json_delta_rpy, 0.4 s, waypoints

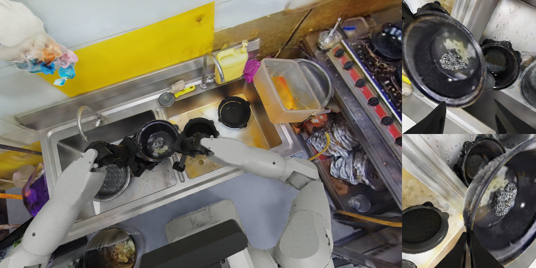R 469 -30 377, 31 38 -87, 56 67 49, 5. L 491 134 449, 15 -33 -93, -39 85 -36, 50. Camera 213 -40 1312, 28 -10 -95, -35 -94 0

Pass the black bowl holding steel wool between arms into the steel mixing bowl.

{"right": {"position": {"x": -0.4, "y": 0.1, "z": 0.1}, "grip": 0.00}, "left": {"position": {"x": 0.1, "y": 4.1, "z": -48.5}, "rotation": {"roll": -0.2, "pitch": 0.9, "yaw": 0.2}, "grip": 0.43}}
